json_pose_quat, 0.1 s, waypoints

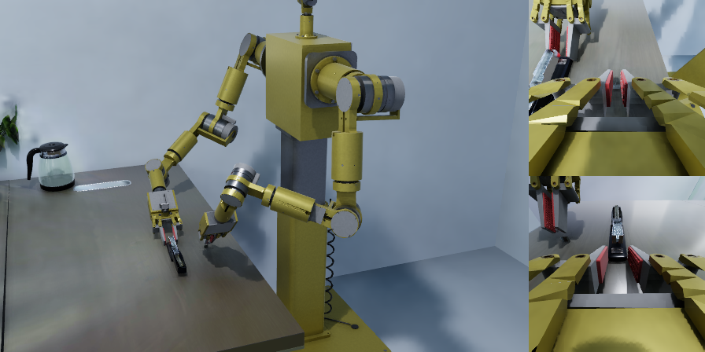R 476 34 17, 5 91 -40, 100 -6 0, 28. L 370 112 35, 0 -74 -68, -100 1 -1, 11. Base. Camera 816 1781 872, -33 -88 -34, -94 35 0
{"right": {"position": [0.476, 0.034, 0.017], "rotation": [0.375, -0.610, -0.574, -0.398], "gripper": 0.028}, "left": {"position": [0.370, 0.112, 0.035], "rotation": [0.282, 0.644, -0.651, 0.286], "gripper": 0.011}, "base": [0.000, 0.000, 0.000]}

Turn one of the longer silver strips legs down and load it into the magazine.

{"right": {"rotation": [0.374, -0.611, -0.576, -0.395], "gripper": 0.017}, "left": {"position": [0.390, 0.118, 0.038], "rotation": [0.225, 0.659, -0.682, 0.223], "gripper": 0.005}, "base": [0.000, 0.000, -0.001]}
